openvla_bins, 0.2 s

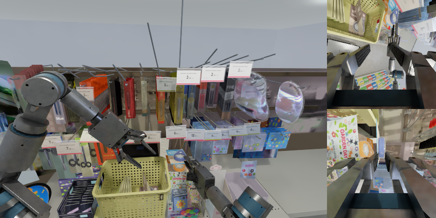R 111 248 753, -24 -14 96, 1 -99 -15, 18. L -62 174 547, 58 66 48, 70 -70 12, 59. Base. Camera 745, 2 -94 -34

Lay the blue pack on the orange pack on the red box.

128 128 130 128 128 128 0 128 128 128 128 128 128 167 128 128 128
